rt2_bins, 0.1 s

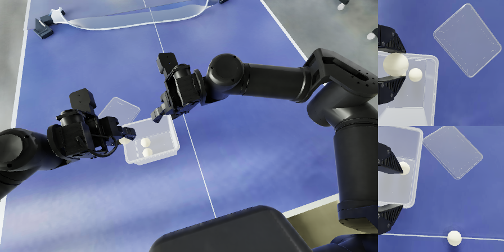R 468 12 164, 22 30 -93, 13 -95 -28, 53. L 424 163 167, 23 -10 -97, 6 -99 11, 39. Camera 148 12 747, 41 -12 -91, -27 -96 0

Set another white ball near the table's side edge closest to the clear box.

0 120 133 128 130 135 127 131 128 140 125 129 128 130 172
